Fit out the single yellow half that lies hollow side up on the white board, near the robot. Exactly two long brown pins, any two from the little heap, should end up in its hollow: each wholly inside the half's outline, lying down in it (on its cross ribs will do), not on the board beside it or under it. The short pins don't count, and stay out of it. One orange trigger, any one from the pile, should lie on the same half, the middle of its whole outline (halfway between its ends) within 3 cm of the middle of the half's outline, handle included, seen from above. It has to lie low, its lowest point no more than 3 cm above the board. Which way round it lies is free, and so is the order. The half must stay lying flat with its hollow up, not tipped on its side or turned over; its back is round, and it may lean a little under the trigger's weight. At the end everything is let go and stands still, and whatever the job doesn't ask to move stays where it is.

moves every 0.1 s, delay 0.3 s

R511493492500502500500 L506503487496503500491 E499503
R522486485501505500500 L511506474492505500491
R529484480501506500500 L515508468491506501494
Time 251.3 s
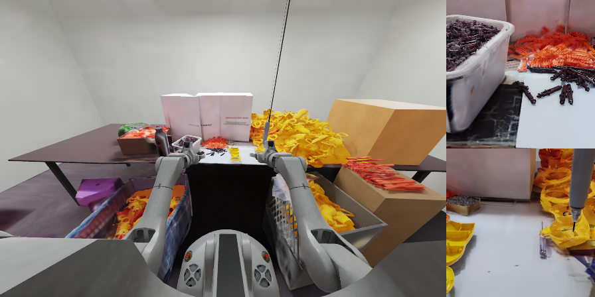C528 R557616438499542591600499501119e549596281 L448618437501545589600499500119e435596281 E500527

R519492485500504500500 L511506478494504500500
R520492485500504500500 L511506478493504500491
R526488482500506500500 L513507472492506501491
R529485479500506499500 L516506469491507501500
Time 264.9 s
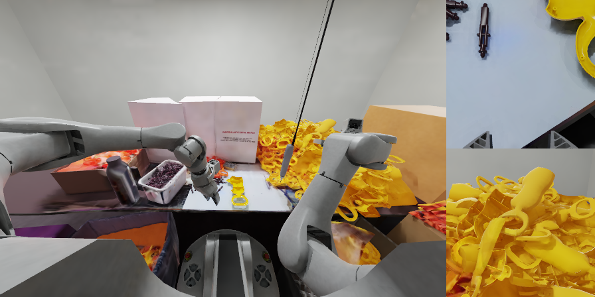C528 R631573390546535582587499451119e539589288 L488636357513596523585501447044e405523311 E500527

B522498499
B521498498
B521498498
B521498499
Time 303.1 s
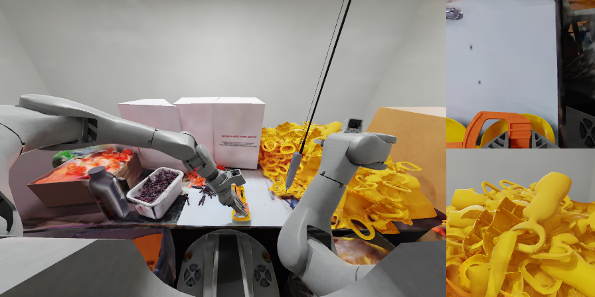C528 R630567391546535582587499451119e538583289 L523631347552585502507498400015e414509320 E500527

L500504501501501500516
L499502501501501500516
L499502500500501501514
L499502500
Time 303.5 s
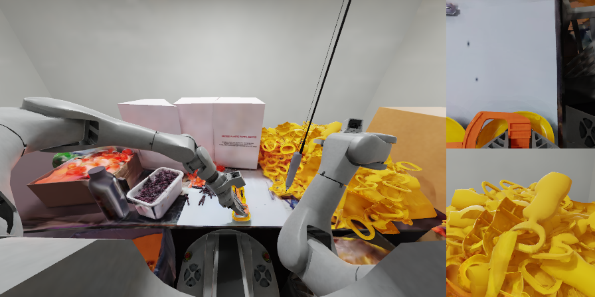C528 R630567391546535582587499451119e538583289 L523633347553585502507498400015e414510320 E500527

L499502500
L499501500
L498501500
hold
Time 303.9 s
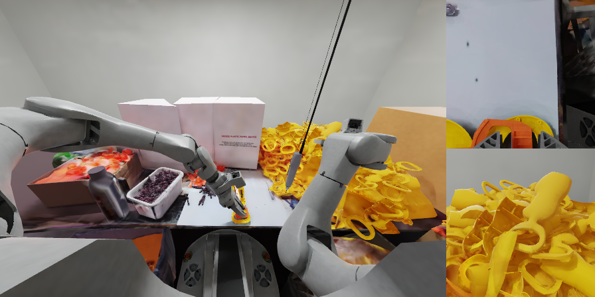C528 R630567391546535582587499451119e538583289 L524633347552585502506498400028e414509320 E500527

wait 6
L487482502
L475463503500500501500
L467458518501499505500
L466462528501499509500
L467463534500499511500
L468464534500500511500
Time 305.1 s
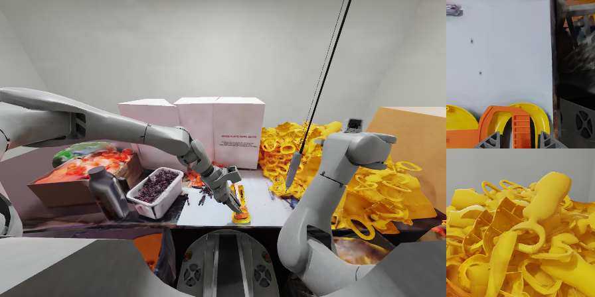C528 R630567391546535582587499451119e538583289 L516625347550587501505498400028e411504317 E500527

L482477524501500507500e507486499
L495491511e501499500
hold
hold
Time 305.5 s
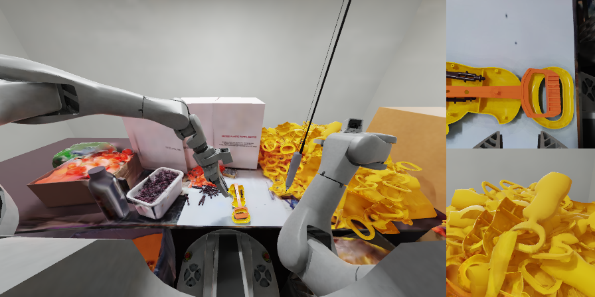C528 R630567391546535582587499451119e538583289 L503612359538593501506499400028e413492315 E500527

hold
hold
hold
hold
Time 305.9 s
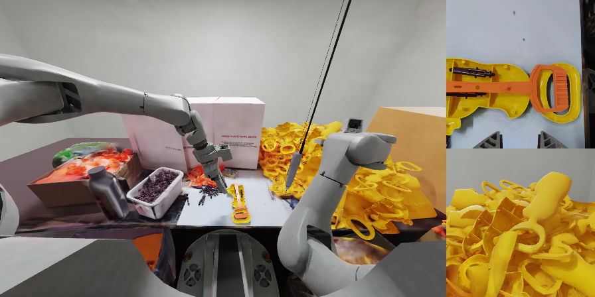C528 R630567391546535582587499451119e538583289 L503611360536593501506499400028e413492315 E500527

hold
hold
hold
hold
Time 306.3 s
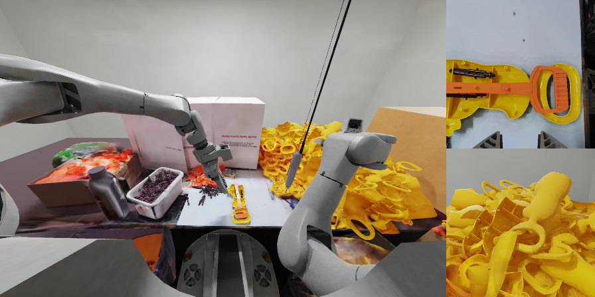C528 R630567391546535582587499451119e538583289 L503611360536593501506499400028e413492315 E500527

hold
hold
hold
hold
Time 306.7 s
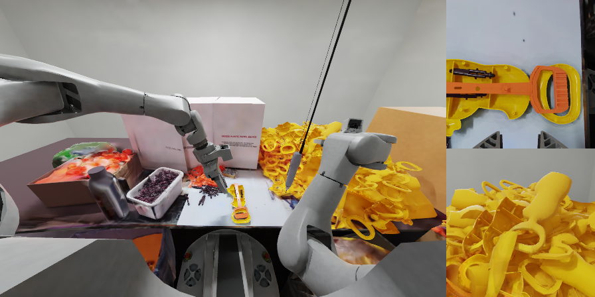C528 R630567391546535582587499451119e538583289 L503611360536593501506499400028e413492315 E500527

hold
hold
hold
hold
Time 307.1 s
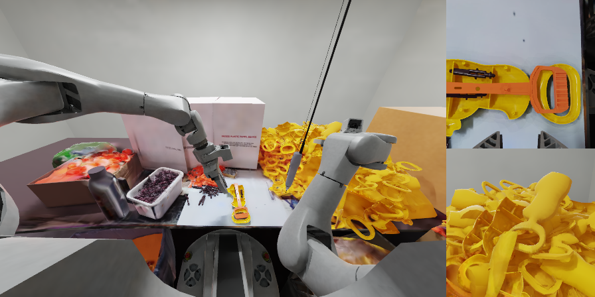C528 R630567391546535582587499451119e538583289 L503611360536593501506499400028e413492315 E500527

done
